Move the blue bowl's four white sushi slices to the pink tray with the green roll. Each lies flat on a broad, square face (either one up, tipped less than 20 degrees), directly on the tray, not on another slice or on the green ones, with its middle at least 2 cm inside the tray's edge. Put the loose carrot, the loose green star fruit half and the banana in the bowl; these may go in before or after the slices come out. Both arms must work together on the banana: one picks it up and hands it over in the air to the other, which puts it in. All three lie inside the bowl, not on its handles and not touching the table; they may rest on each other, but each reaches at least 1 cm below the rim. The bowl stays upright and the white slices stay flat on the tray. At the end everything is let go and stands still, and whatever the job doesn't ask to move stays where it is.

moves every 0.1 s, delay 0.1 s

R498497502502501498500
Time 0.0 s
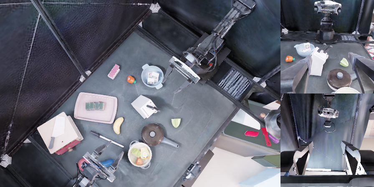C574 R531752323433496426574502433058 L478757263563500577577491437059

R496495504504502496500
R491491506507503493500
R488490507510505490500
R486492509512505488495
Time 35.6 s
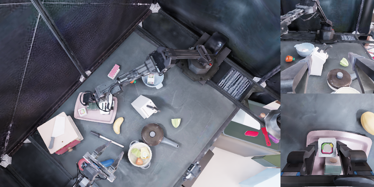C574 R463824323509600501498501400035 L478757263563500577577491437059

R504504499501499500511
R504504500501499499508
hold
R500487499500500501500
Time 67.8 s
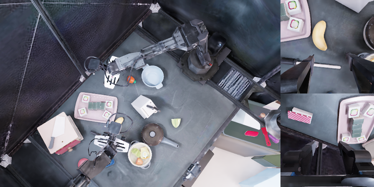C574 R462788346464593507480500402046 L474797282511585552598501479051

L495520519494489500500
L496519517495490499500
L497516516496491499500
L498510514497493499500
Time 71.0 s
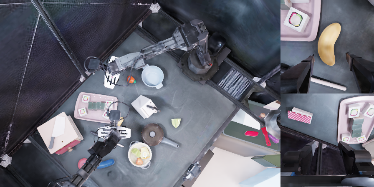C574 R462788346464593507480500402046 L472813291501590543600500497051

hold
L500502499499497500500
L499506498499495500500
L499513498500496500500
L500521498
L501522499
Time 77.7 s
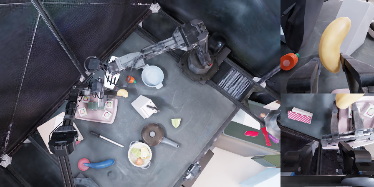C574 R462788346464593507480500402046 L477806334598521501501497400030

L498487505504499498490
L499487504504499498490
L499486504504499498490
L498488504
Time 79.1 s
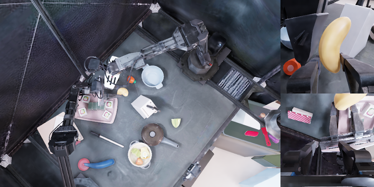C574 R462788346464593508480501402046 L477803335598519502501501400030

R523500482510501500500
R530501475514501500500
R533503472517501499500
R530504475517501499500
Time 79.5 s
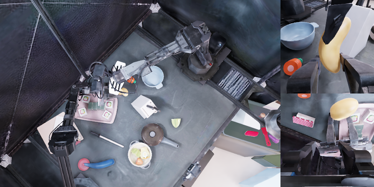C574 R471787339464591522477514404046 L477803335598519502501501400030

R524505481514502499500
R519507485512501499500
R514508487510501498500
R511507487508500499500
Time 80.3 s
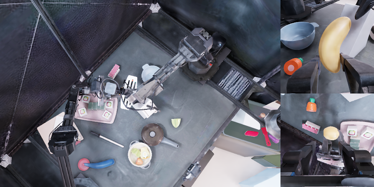C574 R482787331466585540475533409046 L477803335598519502502501400030

R503505494504500500500
R504505494504501499500
R507505494505501499500
R504505495504501499500
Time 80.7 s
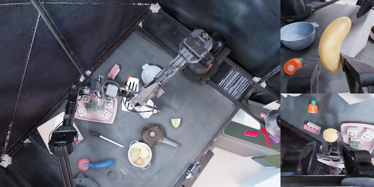C574 R484787331467584543474536410046 L477803335598519502502501400030

R501505496
R499505497
R499505497
R498504498
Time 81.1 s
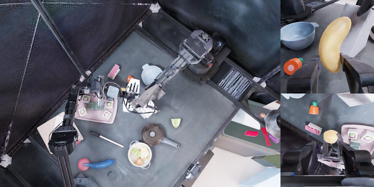C574 R484787330467584544474537411046 L477803335598519502502501400030

R499505497
R499503498
R500502497
hold
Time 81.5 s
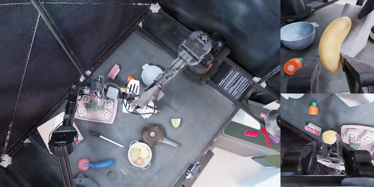C574 R484788330467583545474538411046 L477803335598519502502501400030

hold
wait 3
R501500500502497501500
R503501499504495502500
R505504499506492503500
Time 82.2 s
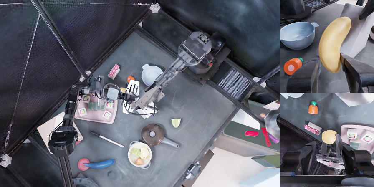C574 R484788329465582546476539411046 L477803335598519502502501400030

R507506500508490504500
R503509503507490504500
R499510508506493503500
R495511512503497502500
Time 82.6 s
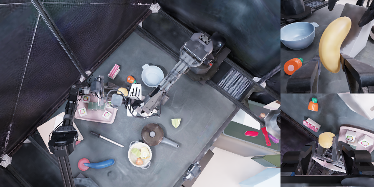C574 R485793328457576549484547413046 L477803335598519502502501400030

R495510513
R495511512
R496509513
R497508512
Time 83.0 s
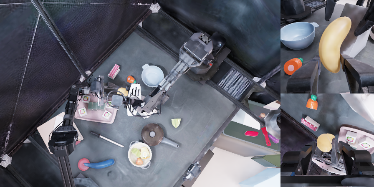C574 R483796330455575548485547413046 L477803335598519502502501400030

R497508511501501499500
R497510512
R498509510
R499504507
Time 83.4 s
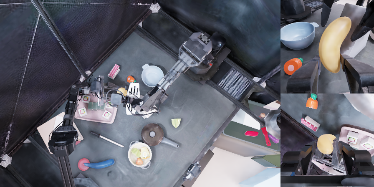C574 R482797332455575548485547413046 L477803335598519502502501400030

R500500504500501500500
R500500504
R500499503
R500500504
R500500504
R500499504
R500499504
R500500504500501499465
R500499503500500500465
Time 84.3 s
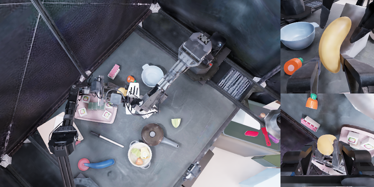C574 R482797332456575549484547413034 L477803335598519501501501400030

R500499501500500500477 L500498500
R501501501500500500482 L502499500
R501500501500500500482 L502498500
R501500500500500500482 L501498500
hold
L502499499
L502499499
hold
L500500500500500500514
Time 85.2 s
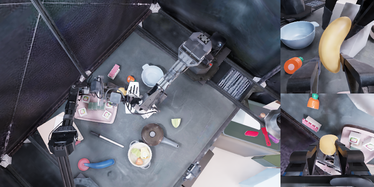C574 R481797333455575549484547413030 L476803335598519502502501400030

L500500500500500500514
L500499500500500500511
hold
L493498500
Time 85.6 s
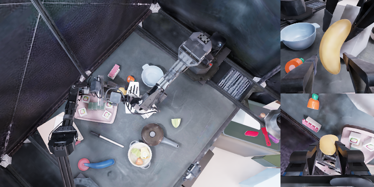C574 R481797333456575549483547413029 L477803335598518503502501400042

L485497501501500501500
R505492496 L481494502
R510483491499501500490 L475493503
R519482502495505500490 L475492503
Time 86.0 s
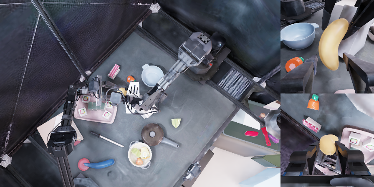C574 R483797332457575550484548414029 L473801335598518502502501400042

R525483514491510501490 L476493502501499502500
R519489517492509501490 L483495502
R521495522492510500490 L495492502500498503500
R525498527490512500490 L503490503499496504500
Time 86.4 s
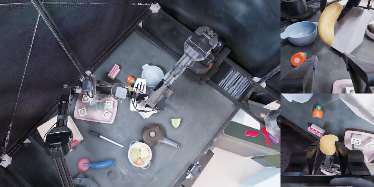C574 R491793335461579547475540412029 L467799335598519503503502400042

R520497524492510501490 L506491502499497504500
R521498525491511501490 L509492501498496503500
R526501527490513501490 L511493501498496504505
R520501522492510501490 L509494501498497503500
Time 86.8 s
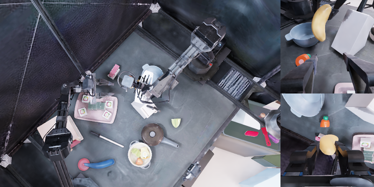C574 R500792343466584542462528412029 L469794336597523509509501400044

R522502523492511501490 L509492502498496503500
R525505526491512501490 L509491503498495504500
R521504523492510501490 L508492503499496503500
R521505523492510502490 L511490503498495504500
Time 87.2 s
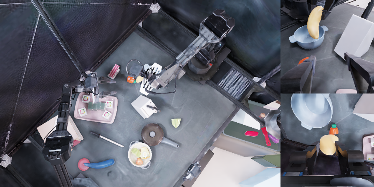C574 R508793351469588537450518415029 L472790338596526513513502401046

R525508525491512502490 L512486505498493505500
R521507521493510501490 L511487504499494505500
R521508522493510502490 L513486504498493505507
R523509522492511502490 L515485504497491506507
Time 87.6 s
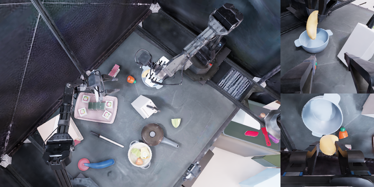C574 R516794358470590531440507421029 L475784339593530520521501402049

R521509520493510502490 L518481503497489507507
R515508517495508501490 L521481502498488508500
R508506510498504500490 L523484499497488509500
R503505506 L525487497496487509500
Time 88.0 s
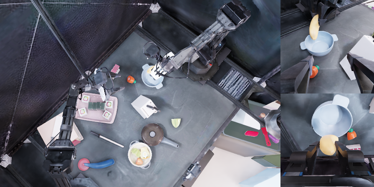C574 R522795363469591527432499426029 L482776340587538532535500406055

R501504503 L525491496496486509500
R500504502 L525494495496486509500
R500504503 L527498493496486509500
R500504503 L526500491496486509500
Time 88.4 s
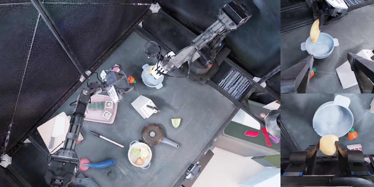C574 R522795363469591527432498427029 L492771337576548543550498413055

R500504502 L527502489496487509500
R500504501 L527504489496487509500
R500510501 L527503490497487508500
R500515500 L526503491498488508500
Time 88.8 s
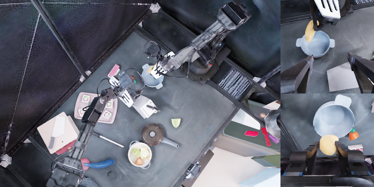C574 R522797363471592527432500427029 L501770332564557551564497423055

R500512501 L527504490497488508500
R499505500 L527505492497488509500
L529502494498489509500
L530503495498489508500
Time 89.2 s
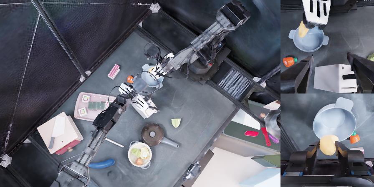C574 R522800363471592527432500427029 L511770326551565556576496435055

L530508496496489508500
L532509496496489508500
L532509496496489508500
L532510495496489508500
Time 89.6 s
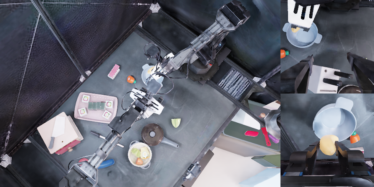C574 R522800363471592528432500427029 L521770322538572557585496448055

L531512495496488507500
L530515495495488507500
L530518494495488506500
L528520493495488506500
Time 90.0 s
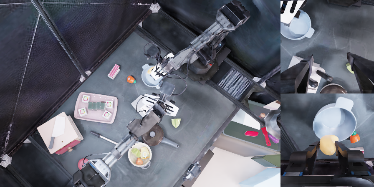C574 R522800363471591528432500427029 L532773318525579556592498462055

L526523493496489505500
L525526492496490504500
L520528494496490504500
L518530493497490504500
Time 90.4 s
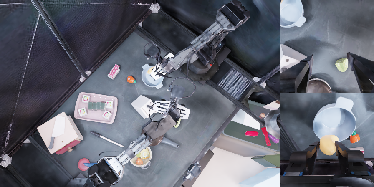C574 R522800363471591528432500427029 L540780313515584551597498475055

L514531494497491503500
L512532494498492502500
L510535493498493502500
L508537493498493503500
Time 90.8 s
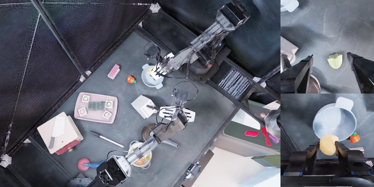C574 R522800363471591528432500427029 L544789308509588548599498485055

L507539491498494504500
L506541490497494504500
L503529496499496503500
L502527496499495503500
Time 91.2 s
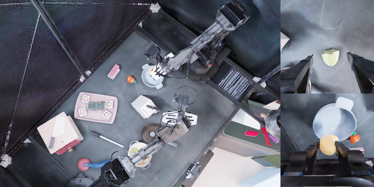C574 R522800363471591528432500427029 L546799304505590544600498493055

L502527497499494502500
L501525498499496502500
L502522498500497502500
L502522497500498502500
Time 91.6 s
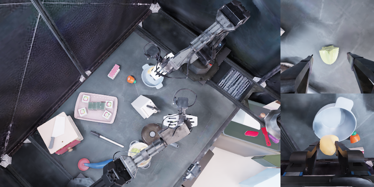C574 R522800363471591528432500427029 L547803302502591542600498499055

L502522497500498502500
L501518499
L501514500
L499512503501499503500
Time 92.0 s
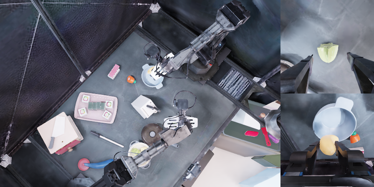C574 R522800363471591528432500427029 L548806301502591541600498501055

L500511503501500503500
L500509504
L501504503
L501501503
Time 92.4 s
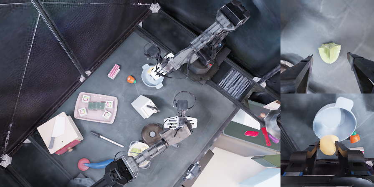C574 R522800363471591528432500427029 L547809301499591541600500501055

L501500502
hold
L500503500
L500506500
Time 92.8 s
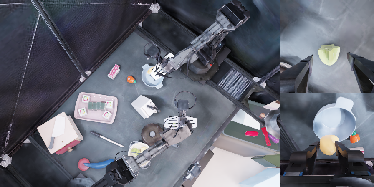C574 R522800363471591528432500427029 L548809302500591542600500501055

L500509500
L499512499
L497512499
L498509498
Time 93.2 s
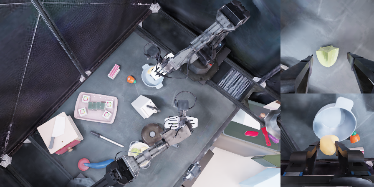C574 R522800363471591528432500427029 L548811302500591542600499501055

L498506498
L497506498
L497504499
L497505498
L497505499
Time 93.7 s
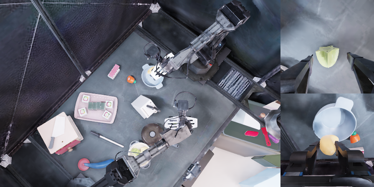C574 R522800363471591528432500427029 L548812302500591542600500501055

L497504499
L499502499
hold
hold
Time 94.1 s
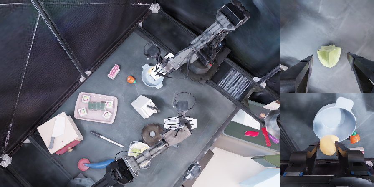C574 R522800363471591528432500427029 L547813301499591541600500501055

hold
R500507498 L500506500501499500500
R501515496500499500490 L500513500
R500522497 L500518500500498500500
R501526497 L500520500
